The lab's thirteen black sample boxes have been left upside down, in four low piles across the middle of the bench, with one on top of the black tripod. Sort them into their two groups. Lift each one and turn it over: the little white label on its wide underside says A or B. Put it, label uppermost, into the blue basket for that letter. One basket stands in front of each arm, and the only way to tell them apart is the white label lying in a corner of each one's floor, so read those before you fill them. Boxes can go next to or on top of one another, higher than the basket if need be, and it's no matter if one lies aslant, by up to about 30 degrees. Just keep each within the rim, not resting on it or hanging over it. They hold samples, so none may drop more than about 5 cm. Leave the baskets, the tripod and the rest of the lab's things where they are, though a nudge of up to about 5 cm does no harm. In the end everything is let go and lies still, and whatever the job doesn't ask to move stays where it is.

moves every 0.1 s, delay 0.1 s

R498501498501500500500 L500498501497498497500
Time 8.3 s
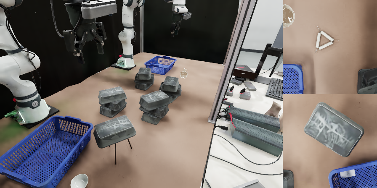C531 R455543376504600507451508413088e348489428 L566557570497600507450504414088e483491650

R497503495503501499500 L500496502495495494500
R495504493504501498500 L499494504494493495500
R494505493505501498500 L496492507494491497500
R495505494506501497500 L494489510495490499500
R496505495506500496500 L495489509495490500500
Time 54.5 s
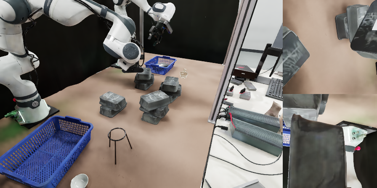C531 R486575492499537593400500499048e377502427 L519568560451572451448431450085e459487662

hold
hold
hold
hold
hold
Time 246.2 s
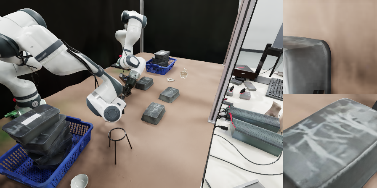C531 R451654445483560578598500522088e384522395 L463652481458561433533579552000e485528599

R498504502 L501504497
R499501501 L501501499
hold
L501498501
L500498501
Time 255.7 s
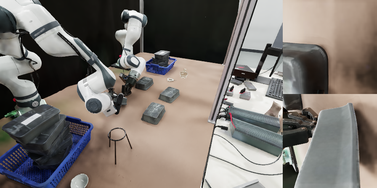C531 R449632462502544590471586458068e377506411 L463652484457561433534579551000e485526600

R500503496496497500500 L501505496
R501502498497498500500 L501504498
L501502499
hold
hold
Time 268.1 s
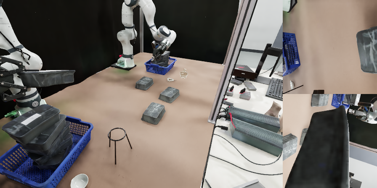C531 R405557368566530569502407537050e331488424 L522604558442550436536586535000e486491651

R466519468513499515490 L511516508504509499500
R467526469513499515490 L512517509505510499500
R472525477511498513490 L510516508504509499500
R477530486510497511490 L511516507504509499500
R483533493508496510490 L510516507504509499500
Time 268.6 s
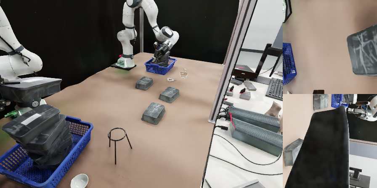C531 R397563356565529570512405529050e336491412 L525607560438552441539586534000e490493649

R485533499507496508490 L510515508504509499500
R487525503505496507490 L509513506504507499500
R487522504504496506490 L508512506504506499500
R487520505503496505490 L507512506504506499500
R487519505503497505490 L507511506504506499500
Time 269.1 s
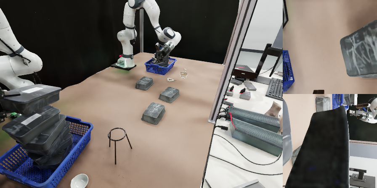C531 R396571355564528572515404525050e340494406 L527609561435553445542585532000e493495647

R488519504503497505490 L507511506504506499500
R488519505503497505490 L507511506504506499500
R488519505502497504490 L506511506503505499500
R488519506502497504490 L506511506503505500500
R488519506503497504490 L506511507504505500500
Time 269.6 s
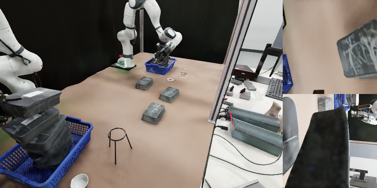C531 R396575354564529572515404525050e341495404 L528609562434553447543585531000e495495646

R488516507503497505490 L505511506504505500500
R488513508503497505490 L505510505504504499500
R489511508503497505490 L504509504503504499500
R489509508502497504490 L504509504503504499500
R489509508502497504490 L504509504504504499500
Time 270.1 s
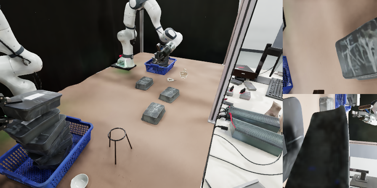C531 R396577354564529572515404525050e341495403 L528610563433554449544584531000e496496646

R489509508503497504490 L504507503503503500500
R491507507503498504490 L503505501
R494504505502499502490 L501503500
R496501504
R498499503
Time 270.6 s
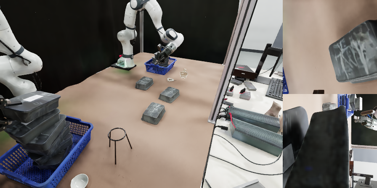C531 R393579355561530573518405524050e341495402 L529613563432555452545584531000e498497645

R499498503 L499497500
R500498502 L499497500
R501498502 L499498500
R501499501 L499498501
L499498501
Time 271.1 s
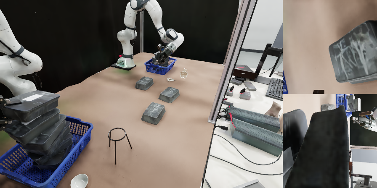C531 R393579356561529574517404523050e341495402 L529612563432555452545584532000e498497644

L498498501
L498498500
L498498500
L499498501
L499498501
L499498501
L499499501
hold
L498500501
L498501501
hold
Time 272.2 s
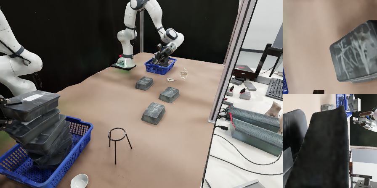C531 R393579356561529574518404523050e342495402 L529612563432555452545584532000e497497645

hold
hold
hold
hold
R501502501496500504517
R501506501492500507517
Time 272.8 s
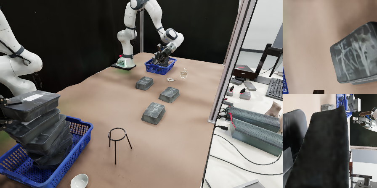C531 R393580356560531573519405525052e341495404 L529612564432555452545584532000e497497645

R498509499488500510517
R496509497487500512513
R492507493486500512500
R489505490486501512500
R486498485490501509500
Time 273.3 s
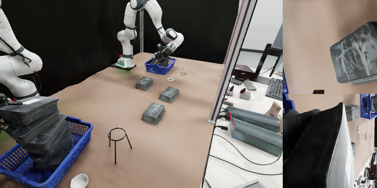C531 R391582354555549568530413539067e339492409 L529612564432555452545584532000e497497645

R484491483494501505500
R483482480497500503500
R482476476
R484459478
R487445481501499503500
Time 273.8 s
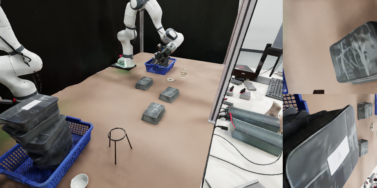C531 R386573348555553564532415543067e336491413 L529612564432555452545583532000e497497645

R497441495501497503500
R505441508500496503500
R515459522500495502500
R522477532500495502500
R525491536500495502500
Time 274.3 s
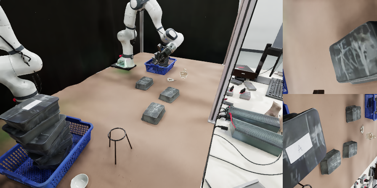C531 R389555352553553566531415543067e333490418 L529612563432555452545583532000e497497645

R526501540501495502500
R526505540500496502500
R525506538500497502500
R525504538500497501500
R526503539500497501500
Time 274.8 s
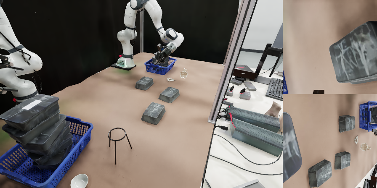C531 R398555367548552571528415544067e330488426 L529612563432555452545583532000e497497645

R526502537
R529501538500498500500
R530499538500498499500
R531498537
R532498537500499499500
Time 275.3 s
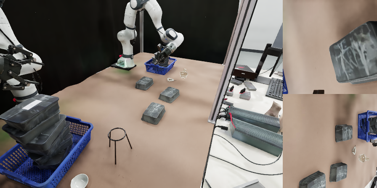C531 R408556383542553574526415546067e326487433 L529612563432555452545583532000e497497645

R532498538501499499500
R532497536501499499500
R532497537501499498500
R533498537501499498500
R531498536501499499500
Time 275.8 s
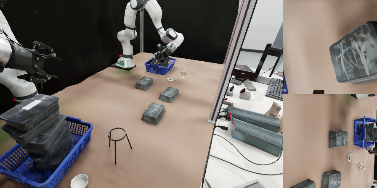C531 R417556397539552576523415547067e324487437 L529612563432555452545583532000e497497645

R532497537501499499500
R532497537501499499500
R532496536501499499500
R532497536501499499500
R533497537501499499500
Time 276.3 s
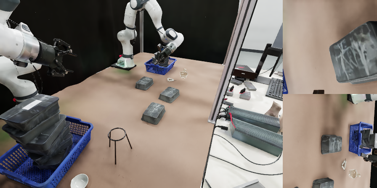C531 R427556413534552578521414547067e323488440 L529612563432555452545583532000e497497645

R532497536502499498500
R532498537502499498500
R532500537502499499500
R531500536501499499500
R532502536501499499500
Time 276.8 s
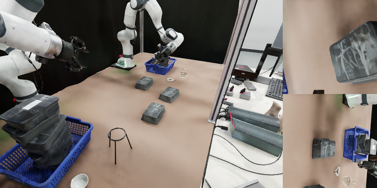C531 R436557426531551580518414548067e324488442 L529612563432555452545583532000e497497645

R533503537502499499500
R533504535502499499500
R534507535503498499500
R536509535503498499500
R537511534503498500500
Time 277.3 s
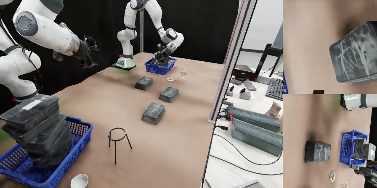C531 R445559442529551581515414549067e326487442 L529612563432555452545583532000e497497645

R538515534504498500500
R539517534504497500500
R539517533504497500500
R540518532504497500500
R541518533504497499500
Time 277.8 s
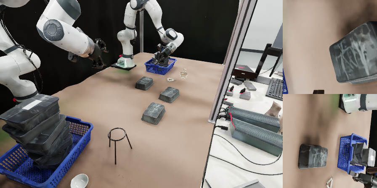C531 R452565454525551582514414549067e331487441 L529612563432555452545583532000e497497645

R542518531504496498500
R542520532504496498500
R542522532504496498500
R542523531504496497500
R542525531504496497500
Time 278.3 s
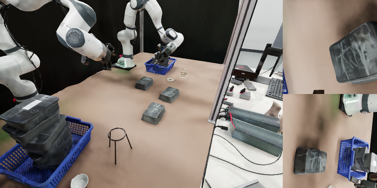C531 R460573467521551583513414549067e341488438 L529612563432555452545583532000e497497645

R542526532504496497500
R541525531505496497500
R541526532505496497500
R541526532505497497500
R540525531505497497500
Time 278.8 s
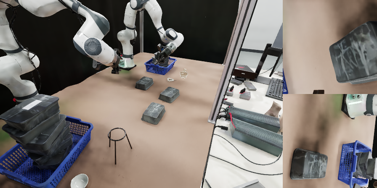C531 R468584478517551584511414549067e352490435 L529612563432555452545583532000e497497645

R535518524505498498500
R533515521505498498500
R531512518505499497500
R530511517505499497500
R528510517505499497500
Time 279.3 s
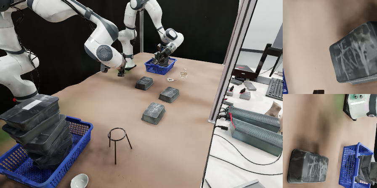C531 R473590485515550585510413549067e361493433 L529612563432555452545583532000e497497645

R526509515505499497500
R525508514504500497500
R524507512504500497500
R524507512504500497500
R523506512505500497500
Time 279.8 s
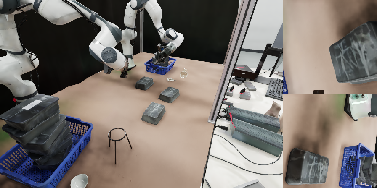C531 R476593488514550585509414549067e365495433 L529612563432555452545583532000e497497645

R523506511505500497500
R521505509505500497500
R520503507505500497500
R519502506504501497500
R519501506504501497500
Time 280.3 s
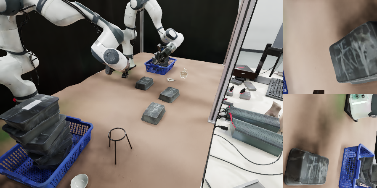C531 R477594489513550586508413549067e368496432 L529612563432555452545583532000e497497645

R518501506504501497500
R515502505504500498500
R511503503503500499500
R507503501
R503501499
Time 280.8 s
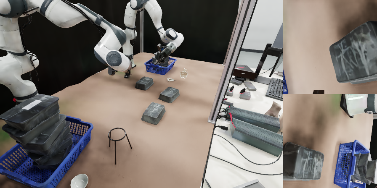C531 R482595491515546587506411546067e371497432 L529612563432555452545583532000e497497645

R499498498
R497497499
R496496499
R496497500
R496497500
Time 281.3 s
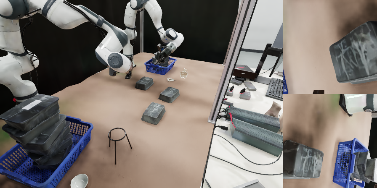C531 R483595491515546588506411545067e372498431 L529612563432555452545583532000e497497645

R496497499
R496497499
R496498499
R496498499
R496500499
R495501499
R495502499
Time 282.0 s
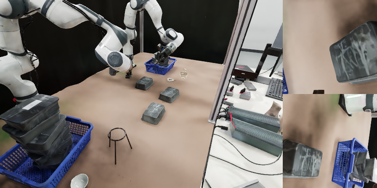C531 R482594491515546587506411546067e372498431 L529612563432555452545583532000e497497645

R496501499
R498500500
hold
hold
hold
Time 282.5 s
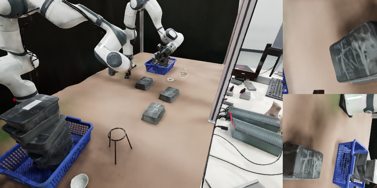C531 R481594491515546587506411546067e371497431 L529612563432555452545583532000e497497645

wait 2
R503507505499500501460 L500504500495505496540
R504514511499501501460 L499509500491511493540
R506521516498501501460 L499513499488515490540
R509528520497501501460 L499517499487517489540
R512531523497501501466 L499519499486519489540
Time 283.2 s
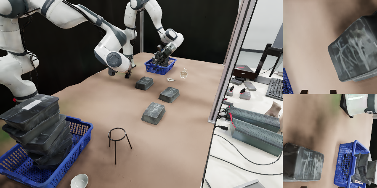C531 R481598494515548587507412547020e372498432 L528614563432555453557581513045e498498644

R514533524497501501473 L500520499486520489540
R516533523497501501486 L501520499487521489537
R518532523 L502520499487521489524
R521530523498501500500 L503520499487521489512
R522530523498502500500 L503520499487522489500
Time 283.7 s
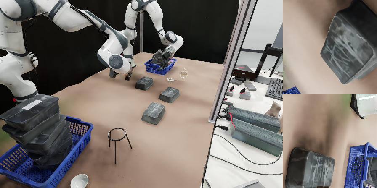C531 R481607500514552584509415551000e377501434 L527620562429556456567572483088e501501641

R523530523 L503520500487522490500
R522530524498501500500 L503520500486522490500
R522530524 L503520500486522490500
R522531525498501500500 L503520500486522490500
R522531525 L503519500486522491500
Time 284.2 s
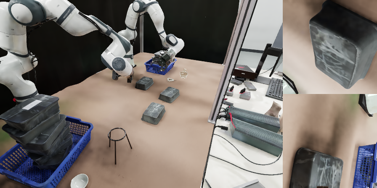C531 R484615507514555583510416554000e383505436 L526626562427557462568556453088e505504638

R521532525498502500500 L503519500486522491500
R521532525498502500500 L504519500485521491500
R521531525498502500500 L504519500485521491500
R521531525498502500500 L504519501485522492500
R521531525498502500500 L504518501485522492500
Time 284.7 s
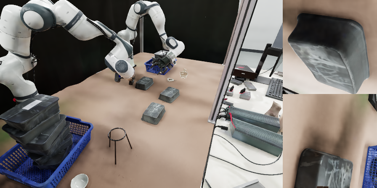C531 R486623513514557581511418556000e388510438 L525631561426559467561538430088e507507635

R521532525498502501500 L505518501485522492500
R521532526 L505518501485521493500
R520531524498502501500 L505517501485520494500
R520530522 L505515501487518495500
R518527519 L506514501489516495500
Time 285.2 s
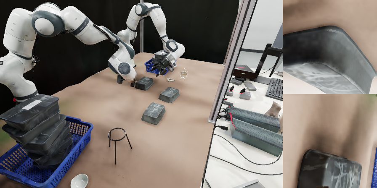C531 R488631520514559579512420558000e393515441 L524636561424560473544516412088e510510633

R516521514 L506510501493512497500
R516519512498501500500 L506508501495510497500
R515518510 L506507502495509498500
R514518511 L505507502495509498500
R513519511 L505508502495509498500
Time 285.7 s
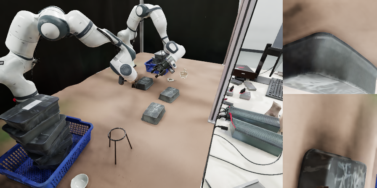C531 R490634523515560579513420558000e396519443 L524639560424560475535506407088e512512632

R513521511497501500500 L505508502495510498500
R513521511 L505508502495509498500
R512519509 L506507502497507498500
R512516507 L506505502499505499500
R511514505 L506504502500504500500
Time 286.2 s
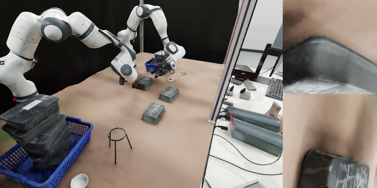C531 R490637525515561578513421559000e397520444 L524640560424560476529500404088e513513631

R511513504 L506503502500504500500
R511513504 L506503502500504500500
R510514504 L505503502
R509513504 L503502501
R506510503
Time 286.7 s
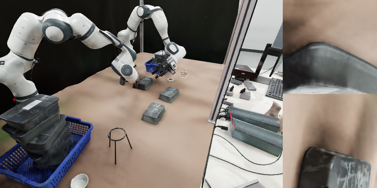C531 R493639526516561577514421560000e398522445 L526642561424561478526499404088e514514632

R504506502 L498498501
L498497501
R500498499 L498497501
R498496498 L499498501
R498497499 L499498501
